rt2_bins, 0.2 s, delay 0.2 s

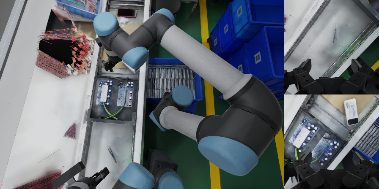R 345 -292 993, 0 0 -100, -73 -69 1, 85. L 327 217 1013, 1 0 -100, -68 -73 -1, 85. Camera 175 10 1648, 5 -26 -97, -98 -19 0

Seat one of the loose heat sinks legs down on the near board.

0 108 67 105 131 129 109 0 128 128 128 128 128 128 0
